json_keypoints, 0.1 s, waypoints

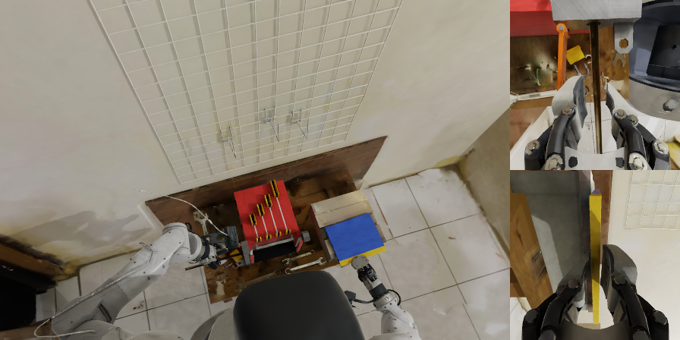R 321 -316 86, 86 50 0, 0 0 100, 10. L 310 160 175, -1 -50 -86, -96 -22 14, 22. Camera 54 43 1481, 41 1 -91, 0 -100 -1
{"right": {"points": [217.5, -376.4, 85.2, 321.2, -316.0, 70.8, 321.1, -316.0, 100.3]}, "left": {"points": [311.2, 220.5, 278.8, 289.7, 155.4, 178.1, 330.1, 164.8, 172.2]}}

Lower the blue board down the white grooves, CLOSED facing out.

{"right": {"points": [220.2, -376.0, 95.5, 324.1, -315.9, 86.4, 323.9, -315.8, 106.4]}, "left": {"points": [308.9, 228.2, 292.5, 281.9, 161.9, 192.5, 333.5, 173.9, 185.0]}}
